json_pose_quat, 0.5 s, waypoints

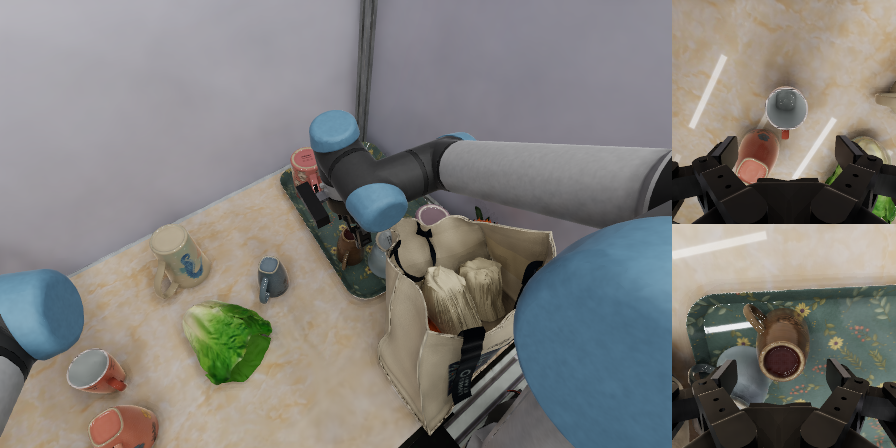R 499 -297 111, -3 -14 -99, 99 -17 0, 78. L 548 251 218, 0 0 -100, 51 -86 0, 85. Camera 150 1 757, 48 -35 -81, -60 -80 0
{"right": {"position": [0.499, -0.297, 0.111], "rotation": [0.045, 0.763, 0.642, -0.056], "gripper": 0.078}, "left": {"position": [0.548, 0.251, 0.218], "rotation": [0.002, 0.965, 0.264, 0.001], "gripper": 0.085}}

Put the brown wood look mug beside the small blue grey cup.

{"right": {"position": [0.499, -0.296, 0.064], "rotation": [0.045, 0.762, 0.643, -0.056]}, "left": {"position": [0.548, 0.251, 0.217], "rotation": [0.002, 0.965, 0.264, 0.000]}}
